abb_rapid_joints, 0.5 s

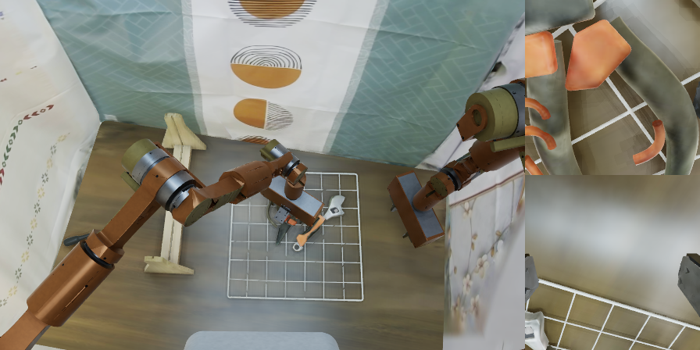R joints 43 85 -84 -105 161 4 103, 385 -343 106, 0 -1 -100, -94 -34 0, 62. L joints -41 114 77 -59 1 -44 -9, 433 -68 21, -1 2 -100, 56 83 1, 79. Camera 97 -3 1206, 35 0 -94, 1 -100 0
T_ROB_R: MoveAbsJ [43.4,85.2,-83.7,-104.8,161.4,4.0,103.0], vmax, fine, tool0;
T_ROB_R: g_MoveTo 62.4;
T_ROB_L: MoveAbsJ [-41.2,113.7,77.1,-58.6,0.9,-44.4,-9.1], vmax, fine, tool0;
T_ROB_L: g_MoveTo 79.4;

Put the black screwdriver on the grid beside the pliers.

T_ROB_R: MoveAbsJ [43.3,85.4,-83.3,-104.7,161.3,4.0,102.9], vmax, fine, tool0;
T_ROB_R: g_MoveTo 61.7;
T_ROB_L: MoveAbsJ [-50.9,107.1,72.2,-73.8,4.6,-39.1,-18.9], vmax, fine, tool0;
T_ROB_L: g_MoveTo 84.0;
